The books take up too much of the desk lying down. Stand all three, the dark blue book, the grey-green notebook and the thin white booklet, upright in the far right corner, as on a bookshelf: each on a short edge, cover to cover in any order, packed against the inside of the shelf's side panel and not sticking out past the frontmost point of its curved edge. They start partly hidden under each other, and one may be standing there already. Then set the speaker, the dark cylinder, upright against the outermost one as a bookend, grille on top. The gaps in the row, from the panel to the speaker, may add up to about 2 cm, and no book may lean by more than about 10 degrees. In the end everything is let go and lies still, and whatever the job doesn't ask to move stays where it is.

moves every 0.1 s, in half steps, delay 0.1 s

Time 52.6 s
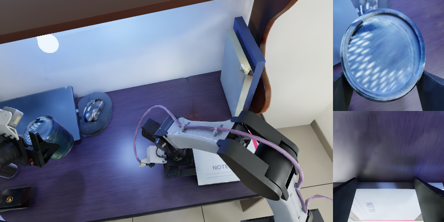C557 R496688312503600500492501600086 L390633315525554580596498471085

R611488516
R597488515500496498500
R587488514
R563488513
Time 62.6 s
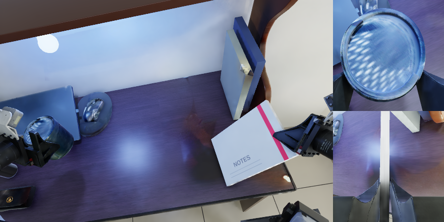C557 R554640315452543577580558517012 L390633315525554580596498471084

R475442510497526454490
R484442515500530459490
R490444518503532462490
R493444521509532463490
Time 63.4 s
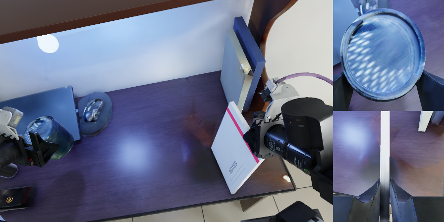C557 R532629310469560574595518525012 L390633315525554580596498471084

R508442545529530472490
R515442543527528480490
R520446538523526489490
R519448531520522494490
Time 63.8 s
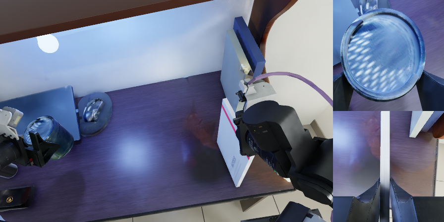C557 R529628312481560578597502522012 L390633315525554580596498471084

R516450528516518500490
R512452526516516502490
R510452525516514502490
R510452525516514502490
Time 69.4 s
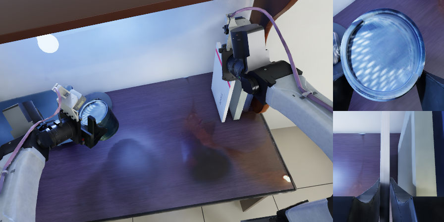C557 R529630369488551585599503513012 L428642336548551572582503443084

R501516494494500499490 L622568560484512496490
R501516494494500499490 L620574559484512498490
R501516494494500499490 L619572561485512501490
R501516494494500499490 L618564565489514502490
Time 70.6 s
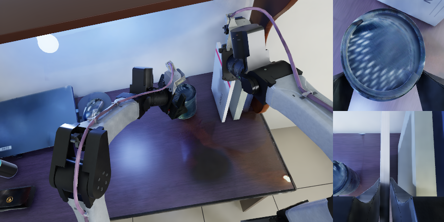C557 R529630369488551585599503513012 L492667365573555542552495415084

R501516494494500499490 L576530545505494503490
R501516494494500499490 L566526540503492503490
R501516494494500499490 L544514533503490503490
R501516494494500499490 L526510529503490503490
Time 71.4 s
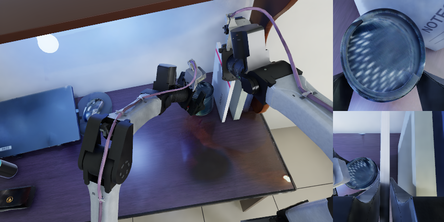C557 R529630369488551585599503513012 L506672370574554540551495414084

R501516494494500499490 L506504520505494505490
R501516494494500499490 L504506517505494503490
R501516494494500499490 L502504511503494503490
R501516494494500499490 L500506508
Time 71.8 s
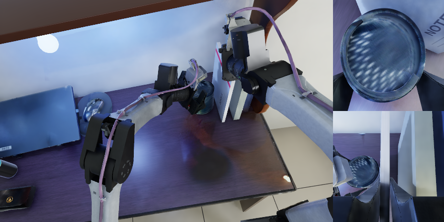C557 R529630369488551585599503513012 L507672372572554543552497415084

R501516494494500499490 L499504506
R501516494494500499490 L499504504
R501516494494500499490 L500504502
R501516494494500499490 L500504502
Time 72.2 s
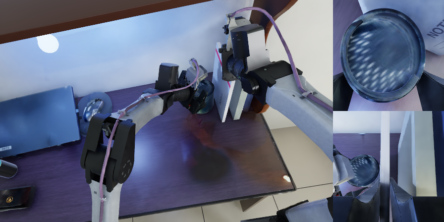C557 R529630369488551585599503513012 L507673372572554544553498415084

R501516494494500499490 L498504500
R501516494494500499490 L498504500
R501516494494500499490
R501516494494500499490 L498504500
R501516494494500499490 L498504500
R501516494494500499490 L498504500
R501516494494500499490
R501516494494500499490
R501516494494500499490
R501516494494500499490
R501516494494500499490
R501516494494500499490
R501516494494500499490
R501514494494500499504
R499514494
R497510495496500499514
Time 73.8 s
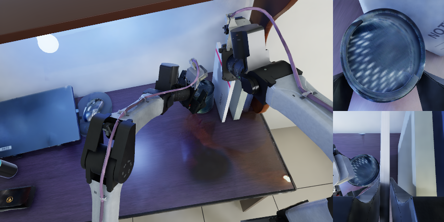C557 R529630369488551585599503513012 L507673372571554544554498416084

R495506497498500500505
R493494494502500500510
R491472496508500502500
R494464472507500504505
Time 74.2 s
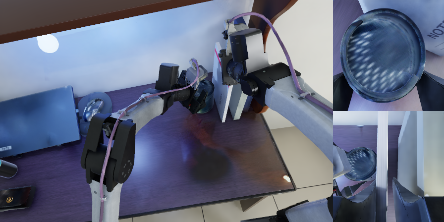C557 R529634367488556582599502513022 L507673372571554544554498416084

R501454451509500504500
R503438435512502503500
R500424430515502506500
R499420416512502503500
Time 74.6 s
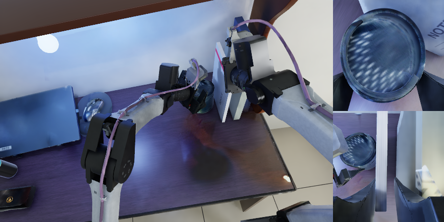C557 R531633357488559580599501514025 L507673372571554544554498416084

R507422403506502501500
R515416395502502500500
R523410393500504500500
R548400419498504501535
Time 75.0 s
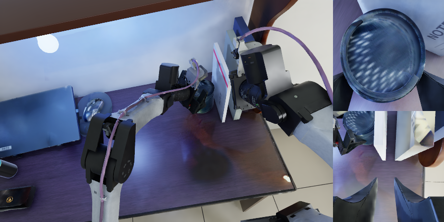C557 R535630335490569572599498516025 L507673372571554544553498415084

R570384449499506504535
R574390472499504506540
R568404483499498506521
R540424497503490505519
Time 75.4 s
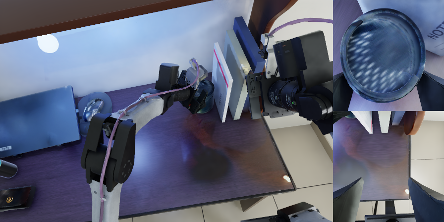C557 R547621325496577564600498509074 L507673372571554544553498415084

R521440505507488504508
R502452509512488503505
R498454510514492503500
R495456511514494501500
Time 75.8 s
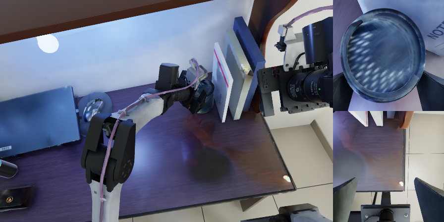C557 R552617324493580560599500512086 L507673372571554544553498415084

R497458512514496501500
R497458514516498502500
R497458512516498502500
R498466510514500501500
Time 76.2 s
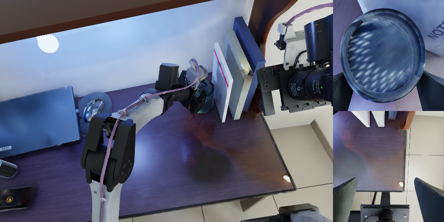C557 R552616324492579561599500514086 L507673372571554544553498415084

R499478506510500500500
R499486504
R500490500
R500492500
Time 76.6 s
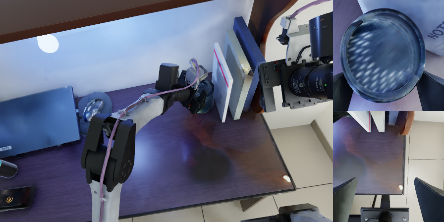C557 R552613325491576564599500514086 L507673372571554544553498415084

R500496498
hold
hold
hold
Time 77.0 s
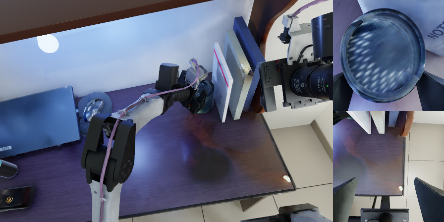C557 R552612325491575565599500514086 L507673372571554544553498415084

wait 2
L508502500
L516502502
L514502501
L520500503
L529500501
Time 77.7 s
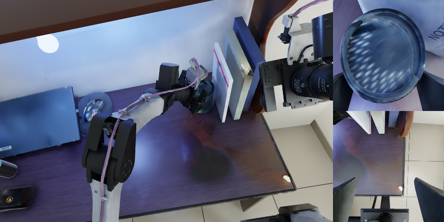C557 R552612325491575565599500514086 L508673373572554544553498415084

L527500500
L530500497
L536500496
L532500495
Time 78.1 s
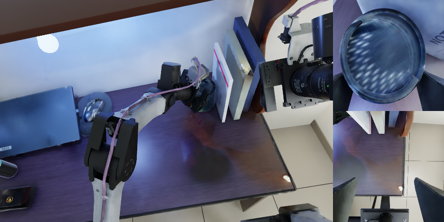C557 R552612325491575565599500514086 L509673374571554545554499416085

L534500494
L539500491
L537500490
L540502489
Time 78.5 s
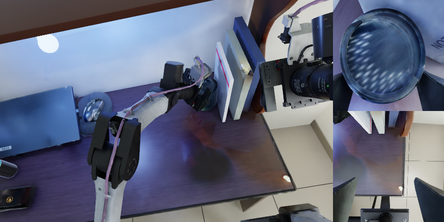C557 R552612325491575565599500514086 L511673376571554546554500416085

L542502487
L538502486
L541502483494504499490
L545502482494504499490
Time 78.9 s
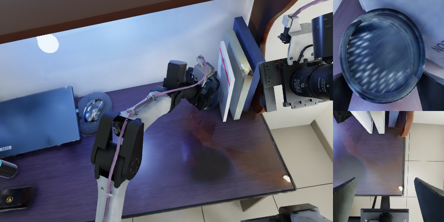C557 R552612325491575565599500514086 L513673376571553547555501416085

L550502481494504499490
L552502479495506497490
L553504478495506497490
L555504476493508496490
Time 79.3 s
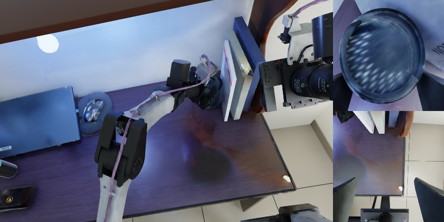C557 R552612325491575565599500514086 L516673377570553547555501416085

L559504475493508496490
L562504474495510495490
L561504469493510494490
L564504466493510494490
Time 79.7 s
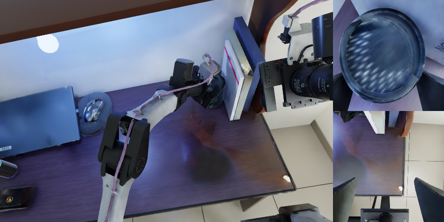C557 R552612325491575565599500514086 L519673378571553547555501417085

L570504463493510494490
L575504460493512494490
L578504457493512494490
L581504453493514494490
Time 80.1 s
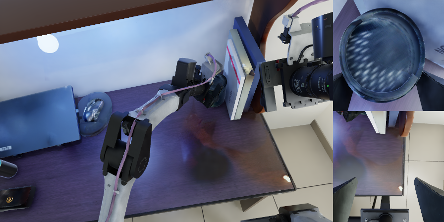C557 R552612325491575565599500514086 L520673379570552548556501417085

L500500500500500500490
L500500500500500500490
L501500494
L504500493
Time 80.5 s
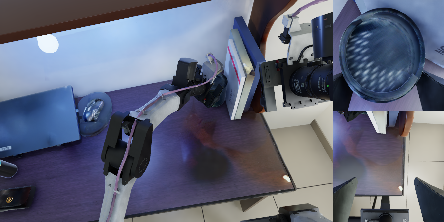C557 R552612325491575565599500514086 L521673379570552548556502417085

L510500494
L516498492
L525498491500504498490
L531498491
L538496488
L544496488501504496490
L551496485499506496490
L558496483499506496490
L562496480501506496490
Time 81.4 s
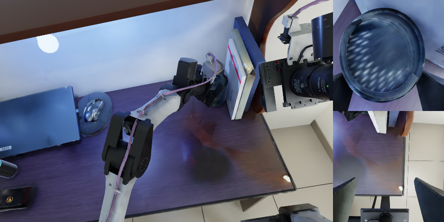C557 R552612325491575565599500514086 L521673380570552549556502417085

L500500500500500500490
L500500500
L503500497
L503500497
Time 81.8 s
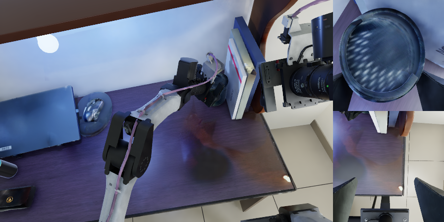C557 R552612325491575565599500514086 L521673380570552549556502417085

L510500492500502500490
L519498490
L517498490
L524498487500504498490
L532498485
L530498485
L539498483
L546496480500506498490
L546496480500506498490
L552496479501506496490
L561496477501506496490
L559496477501506496490
L565496476501506496490
L572496472499508496490
L570496471499510496490
L573496468499510496490
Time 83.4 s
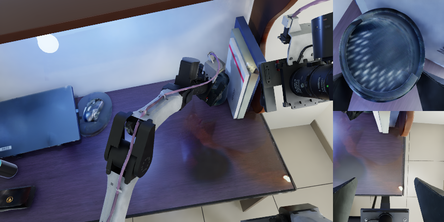C557 R552612325491575565599500514086 L523673381569552551558503418085

L579496463499512494490
L577496461497512493490
L582496458497514493490
L586496457497514493490
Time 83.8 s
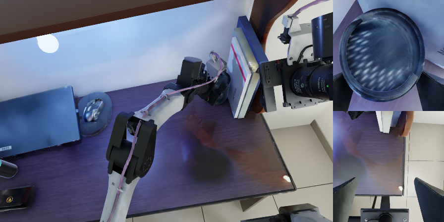C557 R552612325491575565599500514086 L524673382568551552559504419085

L585496454496516493490
L590496451496516493490
L594496448496518491490
L591498447494518490490
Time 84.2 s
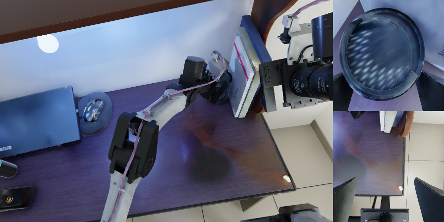C557 R552612325491575565599500514086 L525672382567551553560505420085

L595498445494520490490
L604498442494520490490
L602498442496520491490
L609496439496520489490
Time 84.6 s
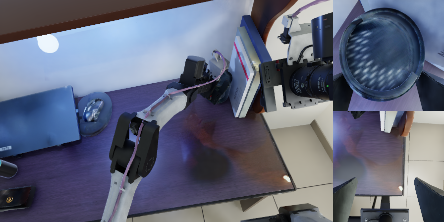C557 R552612325491575565599500514086 L525672383567552553560505420085

L618496437496520489490
L500500500500500500490
hold
L509500496
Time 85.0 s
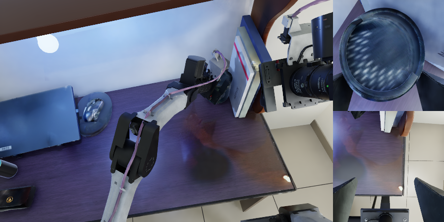C557 R552612325491575565599500514086 L525672383567552553560504420085

L510500494
L509500496500502498514
L510500494
L510500494
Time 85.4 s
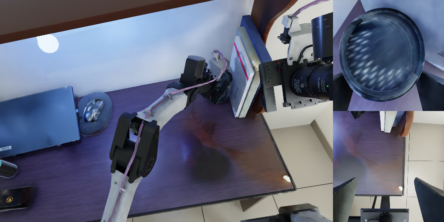C557 R552612325491575565599500514086 L525673383567552553560505420086

L509496490
L511494490
L511494490
L504496491
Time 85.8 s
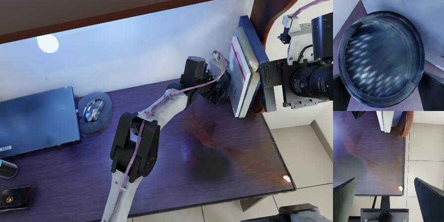C557 R552612325491575565599500514086 L525673383566552554561505421087

L497498493
L482496481
L467494467
L448474451
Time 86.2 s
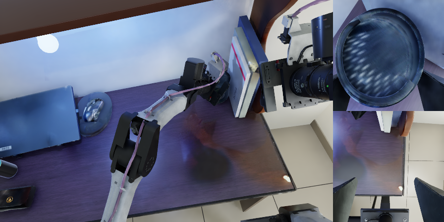C557 R552612325491575565599500514086 L524676382566552553560505420088

L435434452500500498500
L421380451503496495500
L401346456508492492500
L396344461508490492500
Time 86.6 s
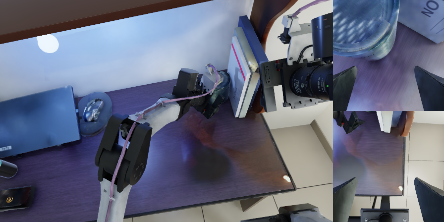C557 R552612325491575565599500514086 L515673367567557547558499419088

L401364460506490493500
L425406470503492497500
L443438478502494499500
L461460491
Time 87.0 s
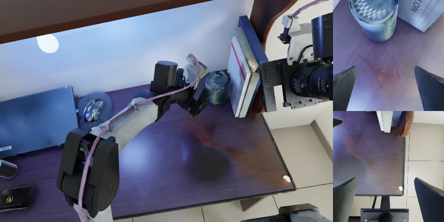C557 R552612325491575565599500514086 L505658362568554549560497420088

L467470498502494500500
L470468505504494501500
L471466508506494501500
L471464510506494499500
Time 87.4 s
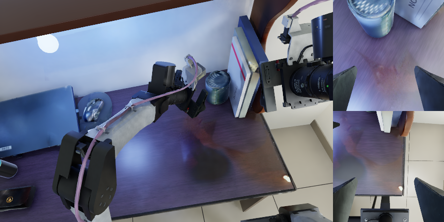C557 R552612325491575565599500514086 L504658360568555548560496420088

L473464510508494500500
L477466509508494500500
L486478505506496501500
L494496501
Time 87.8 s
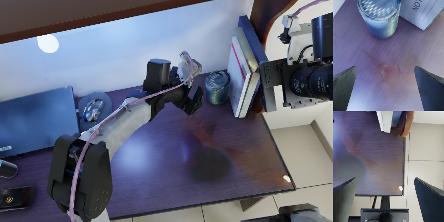C557 R552612325491575565599500514086 L502653361568553551561498421088

L494508501
L496510501
L495506503
L497504503
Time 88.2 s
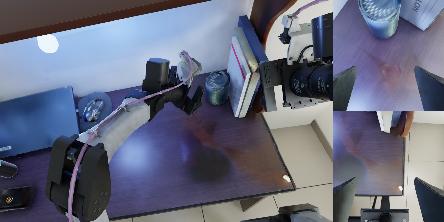C557 R552612325491575565599500514086 L501653361567553551561498421088

L498504501
hold
hold
hold
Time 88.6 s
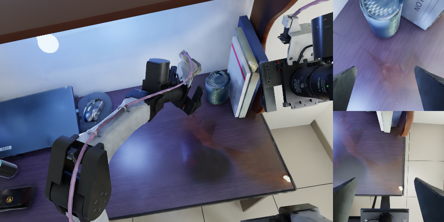C557 R552612325491575565599500514086 L501653361567554552562499422088

hold
hold
hold
hold
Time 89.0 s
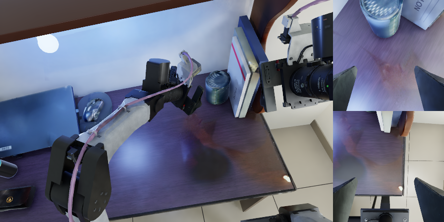C557 R552612325491575565599500514086 L501653361566554552562499422088

hold
hold
hold
hold
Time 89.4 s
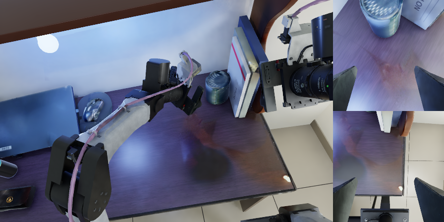C557 R552612325491575565599500514086 L501653361566554552562499422088

hold
hold
hold
hold
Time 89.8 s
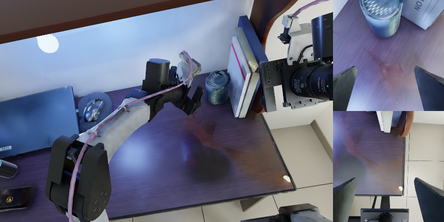C557 R552612325491575565599500514086 L501653361566554552562499422088

done
